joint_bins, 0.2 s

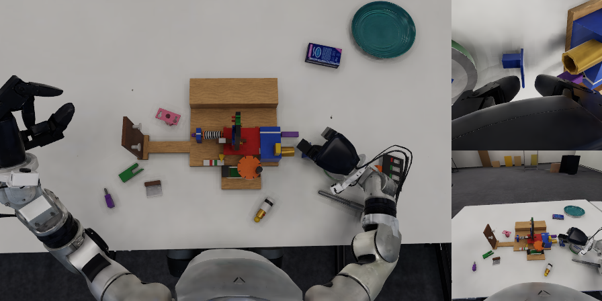R joints -29 -50 42 50 -81 -42 -68, 343 -184 34, 41 34 -85, 16 89 43, 16, tips -19 69 118, -19 101 118, -53 46 56. L joints -20 49 31 -3 -8 10 -19, 318 263 389, 59 -79 -15, 46 18 87, 20, tips 7 70 123, 12 105 121, 51 52 62. Camera 147 23 832, 22 1 -98, 3 -100 0

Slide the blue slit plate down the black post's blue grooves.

125 133 131 138 124 130 122 33 128 128 128 128 128 128 128 128 128 128 128 128 128 128 128 128 70 128 128 128 128 128 128 128 128 128
